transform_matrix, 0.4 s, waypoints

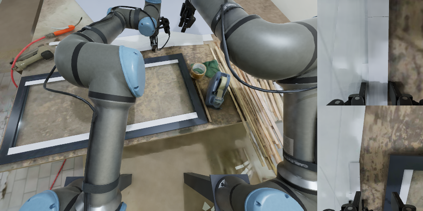R 825 -144 162, -5 25 -97, -98 -21 0, 45. L 842 26 17, 12 2 -99, -97 -21 -12, 36. Camera 121 -1 650, 41 -1 -91, -1 -100 1
right matrix: 0.203 -0.978 -0.051 0.825 -0.945 -0.210 0.251 -0.144 -0.256 -0.003 -0.967 0.162; gripper: 0.045
left matrix: 0.208 -0.971 0.119 0.842 -0.978 -0.207 0.021 0.026 0.004 -0.121 -0.993 0.017; gripper: 0.036

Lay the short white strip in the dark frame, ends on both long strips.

right matrix: 0.204 -0.978 -0.051 0.826 -0.945 -0.210 0.249 -0.144 -0.255 -0.003 -0.967 0.161
left matrix: 0.207 -0.972 0.114 0.841 -0.978 -0.206 0.022 0.026 0.002 -0.116 -0.993 0.017; gripper: 0.000
